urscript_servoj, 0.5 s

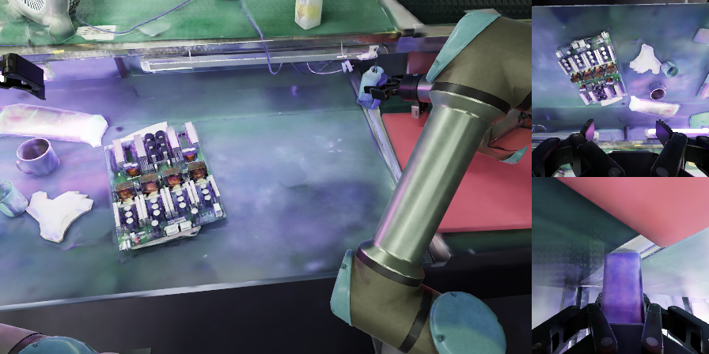R joints 54 -44 100 -174 -32 -55, 760 -417 66, 70 54 -47, -59 80 5, 54. L joints 72 -128 112 -104 -83 -14, 372 356 430, 50 -2 -87, 4 100 -1, 87. Camera -115 14 807, 60 -7 -80, -11 -99 0
servoj([0.9387, -0.7686, 1.7384, -3.0328, -0.5600, -0.9550]) # right
rq_move(98) # right
servoj([1.2498, -2.2262, 1.9613, -1.8171, -1.4455, -0.2453]) # left
rq_move(2) # left

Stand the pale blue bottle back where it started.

servoj([0.9242, -0.7899, 1.7579, -3.0090, -0.5537, -0.9798]) # right
rq_move(0) # right
rq_move(0) # left
